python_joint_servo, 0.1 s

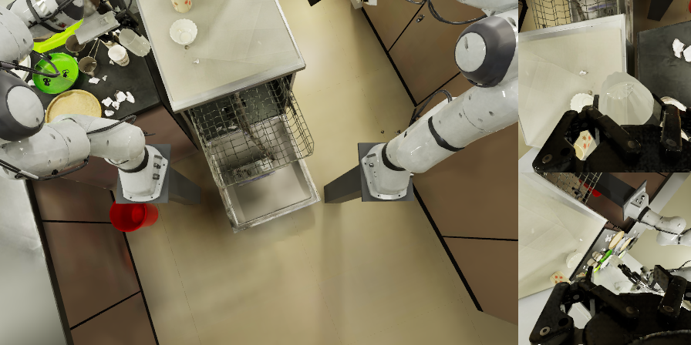R joints 44 0 -30 -125 64 104 -71, 435 -138 331, -27 83 -48, -69 18 70, 87. L joints -11 -26 17 -152 -13 127 -5, 385 460 229, 2 -30 -95, -27 92 -29, 73. Camera -254 28 1129, 18 -1 -98, -1 -100 0
right.servo_j([0.776, -0.001, -0.519, -2.179, 1.120, 1.814, -1.241])
right.gripper.move(0.087)
left.servo_j([-0.185, -0.453, 0.297, -2.661, -0.225, 2.213, -0.095])
left.gripper.move(0.073)

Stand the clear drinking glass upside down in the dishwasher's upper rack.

right.servo_j([0.780, 0.096, -0.503, -2.122, 1.213, 1.760, -1.321])
left.servo_j([-0.242, -0.460, 0.342, -2.673, -0.385, 2.225, -0.061])
left.gripper.move(0.032)
